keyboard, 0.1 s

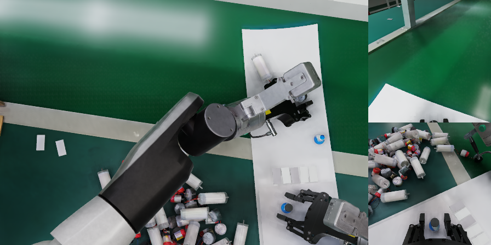R 191 921 23, -76 57 33, 40 0 92, 34. L 218 927 233, 73 57 37, 44 0 -90, 32. Camera 955, 0 98 19, 100 0 0

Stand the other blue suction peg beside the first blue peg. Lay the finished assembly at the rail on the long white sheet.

L> z4
